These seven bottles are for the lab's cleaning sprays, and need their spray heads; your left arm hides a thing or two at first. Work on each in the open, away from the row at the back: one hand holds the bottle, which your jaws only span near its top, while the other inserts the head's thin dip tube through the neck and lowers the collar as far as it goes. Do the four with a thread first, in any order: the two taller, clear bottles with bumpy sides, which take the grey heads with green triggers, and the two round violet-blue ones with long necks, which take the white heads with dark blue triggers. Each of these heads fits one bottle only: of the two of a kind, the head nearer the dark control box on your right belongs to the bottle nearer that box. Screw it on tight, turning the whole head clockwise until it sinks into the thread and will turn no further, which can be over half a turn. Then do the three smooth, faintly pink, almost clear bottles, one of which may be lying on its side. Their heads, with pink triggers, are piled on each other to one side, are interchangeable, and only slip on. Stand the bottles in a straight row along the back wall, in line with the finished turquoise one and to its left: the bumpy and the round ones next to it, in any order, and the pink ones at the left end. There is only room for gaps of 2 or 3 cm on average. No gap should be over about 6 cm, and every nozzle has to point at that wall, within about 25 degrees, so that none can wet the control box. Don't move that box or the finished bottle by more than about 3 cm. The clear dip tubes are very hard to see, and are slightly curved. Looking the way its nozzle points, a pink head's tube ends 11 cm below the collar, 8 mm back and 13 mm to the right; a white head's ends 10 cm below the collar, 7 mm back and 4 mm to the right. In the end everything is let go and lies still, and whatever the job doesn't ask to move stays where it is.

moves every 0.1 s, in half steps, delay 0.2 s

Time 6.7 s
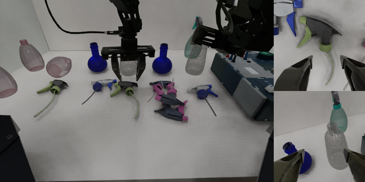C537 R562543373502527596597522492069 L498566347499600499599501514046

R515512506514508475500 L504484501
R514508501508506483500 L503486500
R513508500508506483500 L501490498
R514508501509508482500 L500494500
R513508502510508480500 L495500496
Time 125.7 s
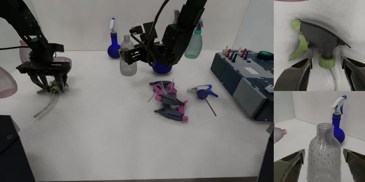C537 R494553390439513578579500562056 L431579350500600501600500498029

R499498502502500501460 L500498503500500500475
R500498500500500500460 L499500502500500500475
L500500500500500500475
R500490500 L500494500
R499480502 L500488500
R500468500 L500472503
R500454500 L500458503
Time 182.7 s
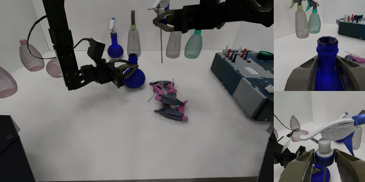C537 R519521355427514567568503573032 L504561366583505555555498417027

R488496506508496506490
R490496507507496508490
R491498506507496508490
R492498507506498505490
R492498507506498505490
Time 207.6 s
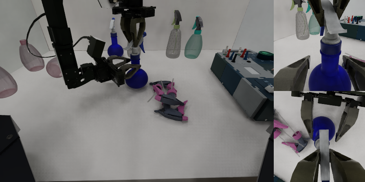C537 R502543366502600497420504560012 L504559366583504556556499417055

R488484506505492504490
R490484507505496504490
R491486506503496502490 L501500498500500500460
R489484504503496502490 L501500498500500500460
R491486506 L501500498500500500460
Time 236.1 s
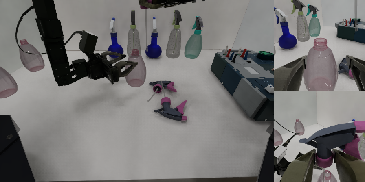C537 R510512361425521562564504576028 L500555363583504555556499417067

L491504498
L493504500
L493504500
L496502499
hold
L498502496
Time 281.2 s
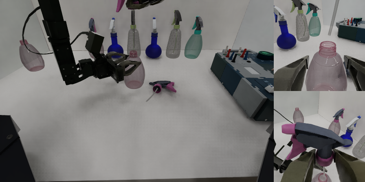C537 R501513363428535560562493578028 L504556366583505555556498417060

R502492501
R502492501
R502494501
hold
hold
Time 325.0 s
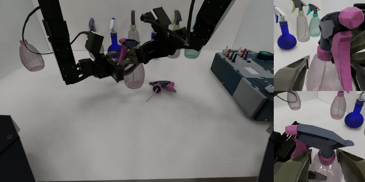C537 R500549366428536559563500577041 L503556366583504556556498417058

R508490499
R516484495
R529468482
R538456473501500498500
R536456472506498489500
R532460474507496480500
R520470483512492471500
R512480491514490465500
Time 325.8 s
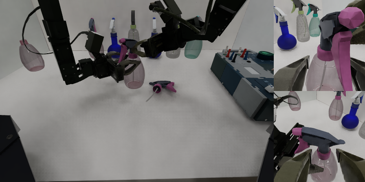C537 R507541362430539560563493578041 L503556366583504556556498417058

R503486492514486461500
R495484496514486461500
R492478504513484462500
R491476506513484462500
R492474507513482462500
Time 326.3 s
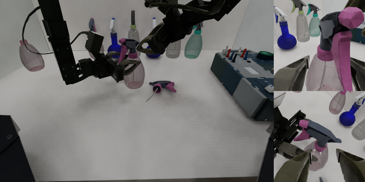C537 R508539360439555557548468582041 L503556366583504556556498417058

R489476504510482463500
R491474506509482462500
R491472506508480463500
R491474506506478465500
R491474506505476464500
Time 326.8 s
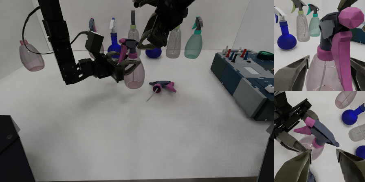C537 R508537360449568553526454585041 L503556366583504556556498417058

R490472507501476466500
R489474504496480469500
R486476505494480468500
R485482506494476468500
R484488508492474467500
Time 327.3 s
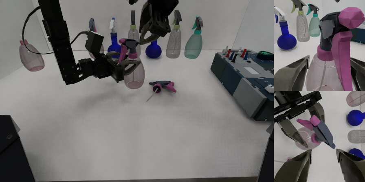C537 R508533361461581544496450587041 L503556366583504556556498417058

R483490510490474467500
R483490510488474469500
R482488507487472470500
R482488507486472472500
R482488507483472472500
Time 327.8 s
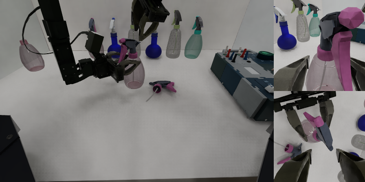C537 R506533363476592531466462586041 L503556366583504556556498417058

R484488505482470474500
R484488505481470476500
R484488505480468477500
R484486508481468478500
R487488508482472481500
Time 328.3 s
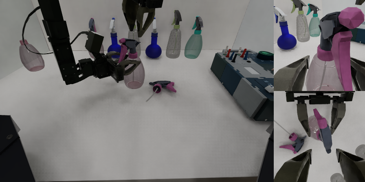C537 R504532364491599513441484579041 L503556366583504556556498417058

R487486508482474484500
R491488506486482489500
R492486504489488494500
R496488502496494499500
R498490503
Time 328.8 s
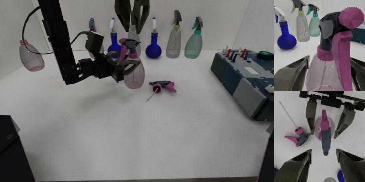C537 R502531365502600499427502569041 L503556366583504556556498417058

R498488503
R498490503
R499490504
R498492503
R499492502
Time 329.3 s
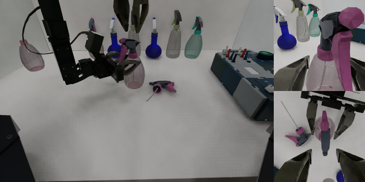C537 R501530365501600499426502568041 L503556366583504556556498417058

R499496502
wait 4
R500502500
R502506501
R500518500
R502528501
R504542501
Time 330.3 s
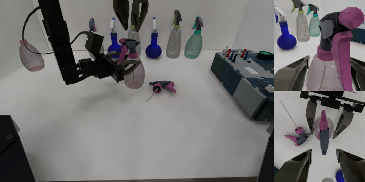C537 R501530365500600500426501568041 L504556366583504556556498417058

R506556499
R507556498495498496500
R505550496
R506540495
R506532495
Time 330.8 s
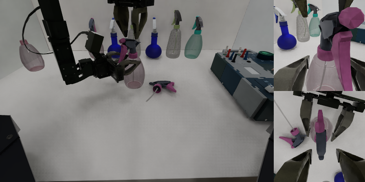C537 R500538367500600500426500567041 L504556366583504556556498417058

R506522492
R509520492
R508516493498500496460
R506514492498500496460
R506514492497500498472
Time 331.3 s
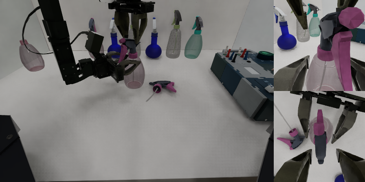C537 R501540367500600500426500567028 L503556367583504556556498417058

R502514494498500499484 L502502497
R502512494498500499484 L504502495
R504512495498500499484 L502502497
R502514494
R502514494
R503514492 L501500498500500500514
R502512494 L501500498500500500511
R504514495 L502500497500500500509
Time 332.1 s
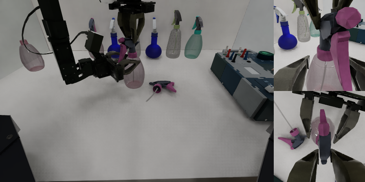C537 R501540367501600500426501567018 L503556367583505556556498417062

R503514492 L503494500
R503514492 L503494500
R503514492 L501494498
R503514492 L502492501
R503514492 L494494498
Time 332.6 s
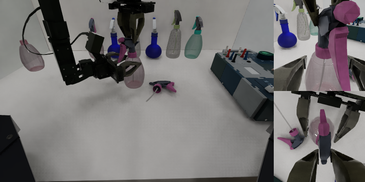C537 R501540367500600500426500567018 L503556367583505556556498417067

R503514492 L488494493
R505516494 L472494481
R505514494 L456498472
R505514494 L448498466
R506514492 L445498466
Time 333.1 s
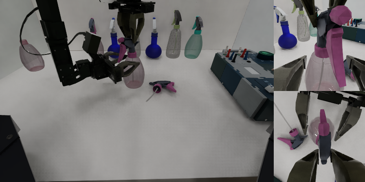C537 R501540367500600500426500567018 L499555363583504555555498417068

R505514494 L452500477
R506516492 L462500487
R505514494 L475502496
R505512494 L484502501
R505512494498530499490 L488504503
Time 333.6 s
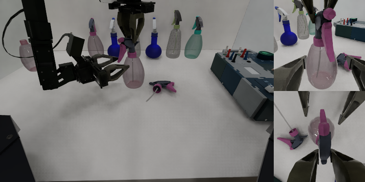C537 R501540367500600500426500567018 L493555358584504555555498416068

R504512495498560499490 L489502504
R505512494497576498490 L489504504
R506512495497578498490 L489502504
R508512496497580498490 L491502506
R508512496498580496490 L492502504
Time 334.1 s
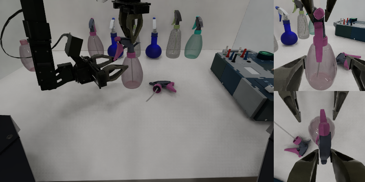C537 R500540367499600500466500594017 L492555358583504555555498417068

R508512496498580496490
R508512496497580498490
R508512496497580498490
R510512497495580496490
R508512496495580496490
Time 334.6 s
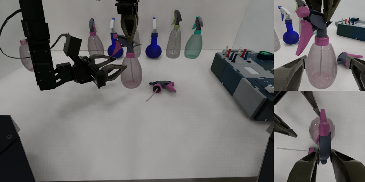C537 R500540367499600500523500597017 L492555358583504556556498417068

R510512497497582498490
R510512497497582498490
R510510497497580498490
R510510497497580498490
R512510497497582498490
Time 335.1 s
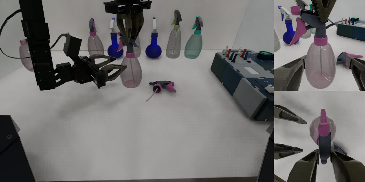C537 R500540367498600500577502564017 L492555358583504556556498417068

R511512496498582496490
R510512497498580496490
R509512494497580498490
R509510494497580498490
R509510494497580498490
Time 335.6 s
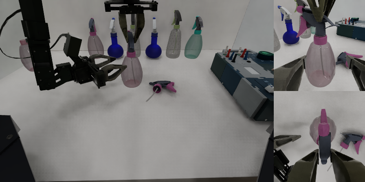C537 R501540367498600500600502503017 L492555358583504556556498417068

R509512494496580495490
R508512493496580495490
R509510494498580496490
R508510493497578498490
R508510493497578498490
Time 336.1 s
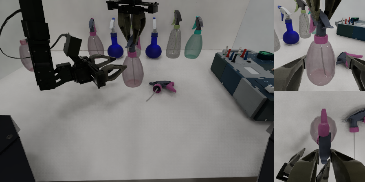C537 R501540367498600500581502442017 L492555358583504556556498417068

R506510492498550496490
R506510492498520496490
R505510494498504496529 L506500502
R505510494498500496529 L509502504
R505496494498500496522 L520500513
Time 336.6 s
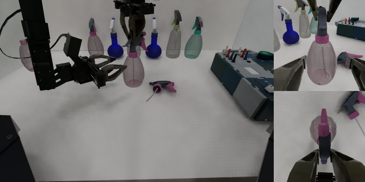C537 R501541366498600500557501418031 L492555358583505556556498417068

R504478495500500497505 L531500518
R502462497 L536498519
R497452500 L532494517
R494444508505500504500 L526490515
R494446505506500505500 L522490514
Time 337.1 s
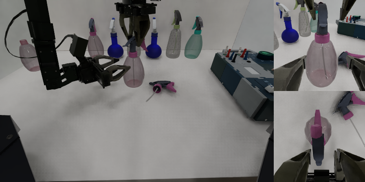C537 R503540365501600496557496418044 L495557361583506556556497417068

R492452507506500505500 L519488514
R492456507505500504500 L519486512
R491456506505500504500 L517486510
R491456506506500505500 L517484510505502496500
R492458504506500505500 L517486510505502496500
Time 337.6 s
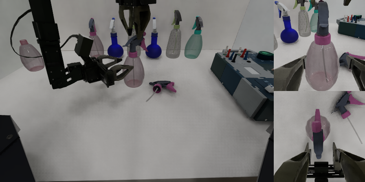C537 R503534365501600496557496418044 L497558362582507556557497418068

R492458504506500505500 L516486509
R492466504505500504500 L515486506
R492470504505500504500 L512486507
R492474504505500504500 L512488504
R494478505505500504500 L511488506
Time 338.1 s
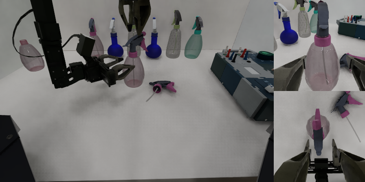C537 R503532365501600497557497418044 L498557363582506556556498418068

R492476504505500504500 L511486506
R494476505505500504500 L509488504
R493480502 L506492502
R495486504 L503496502
R497496500
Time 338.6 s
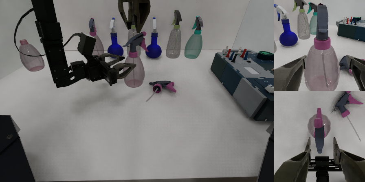C537 R502529366500600498557499418044 L499556363583505556556498417068

hold
hold
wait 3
L505498504
L507500508
L513502512
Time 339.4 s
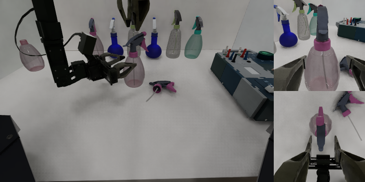C537 R502529366499600499557499418044 L499556364583504556556498417068

L516502515
L513502512
L512502511
L510502513
L510500513
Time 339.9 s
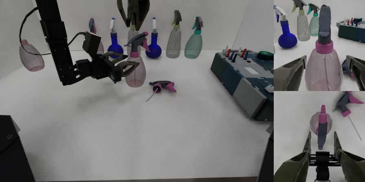C537 R502529366499600499557499418044 L502556366583504556556498417068

L509500512
L508502509
L509500512
L507500508
L504500505
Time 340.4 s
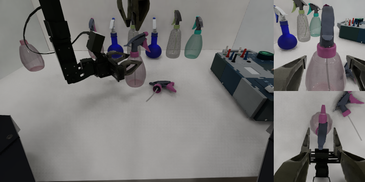C537 R502529366499600499557499418044 L505556369583504556556498417068

hold
hold
L499500502502500501460
L499500502500500503460
L500500500500500500460
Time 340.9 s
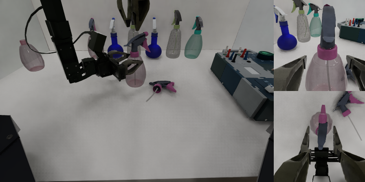C537 R502529366499600499557499418044 L505556369583504556556498417060

L500502500500500500460
L500500500500500500460
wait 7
R501494498 L495496504
R503486500 L490492507
R508488499497492500500 L465484524500492500490
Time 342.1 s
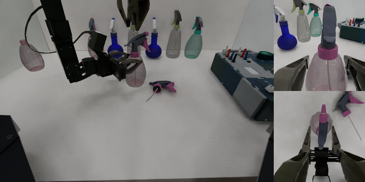C537 R502528365500600499557499418044 L505556369583505555555498417060

R512494497492486501500 L444478538500486500490
R520512497489482502500 L424482548500478500490
R526524499486482502500 L418486549500476500490
R530536497484482501500 L420490547500476500490
R533550490482482501500 L419492545498476499490
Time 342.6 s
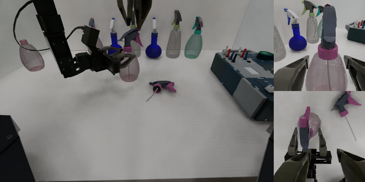C537 R504528365498600494567497426044 L494553377577504564564499423060

R533560490482480501500 L416494545498474499490
R534566488482480501500 L416496545498472499490
R527554490484488501500 L439496532500480500490
R528556489483488500500 L437496530499480502490
R528562489480484503500 L431494539500478500490
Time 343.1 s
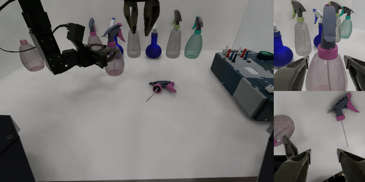C537 R509535364496599485577493437044 L479552386565504576576498435060

R532568487479482504500 L416496545498474499490
R528556489483488502500 L435498534498480499490
R530558487483490502500 L435494537500480500490
R530562483482486504500 L434494541500478500490
R533570482480484507500 L421492549501474498490
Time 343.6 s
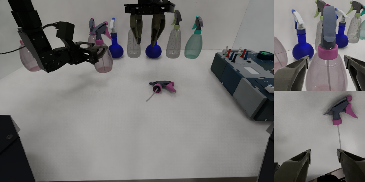C537 R513542363494597476584492447044 L468552392555505583583498445060

R530556487484490505500 L436490539501480498490
R531558486484490505500 L436492539501478498490
R532562481481486508500 L430492543501476498490
R536568482480484510500 L421492549502474501490
R532556484484492508500 L435494537502480501490
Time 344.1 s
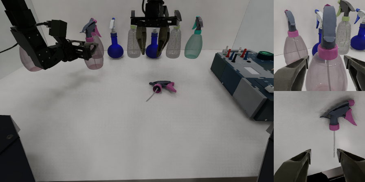C537 R517552361491594466592495460044 L453551402540505592592497460060

R529550484485494506500 L437494540500480500490
R526552482486492509500 L436494549501478498490
R527558480484490511500 L427494558501474498490
R523546482485494506500 L442498541500480500490
R519536484488498503500 L445502544498480499490
